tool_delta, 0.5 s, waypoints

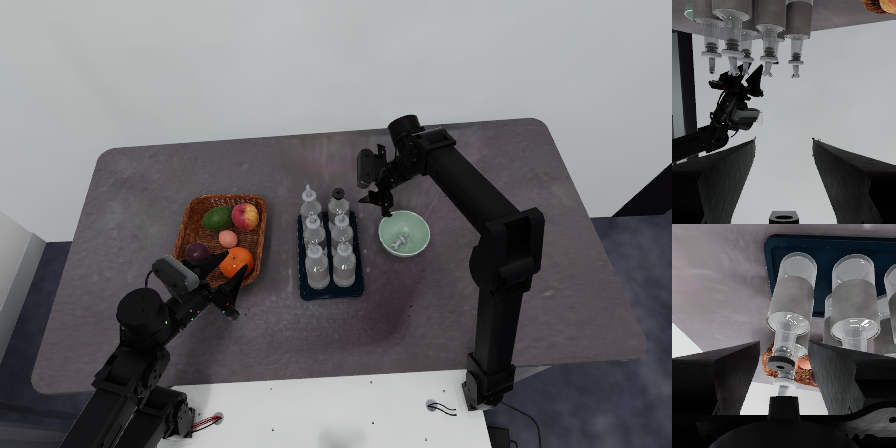R 53 752 536, -58 80 13, 1 17 -99, 40. L -204 675 319, 59 15 79, -81 5 59, 49. Camera 920, -1 86 51, 100 1 0

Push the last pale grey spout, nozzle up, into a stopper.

R587521495490559455501 L500500500500500500501
